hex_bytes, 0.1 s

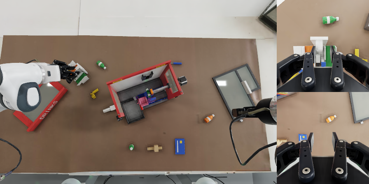R 381 550 7, -1 100 -1, 100 1 6, 40. L -317 779 226, 38 87 32, 67 -2 -74, 35. Camera 890, 2 99 14, 100 -2 0

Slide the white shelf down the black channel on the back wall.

8008008008008008008CA8017FD8138008008009B4
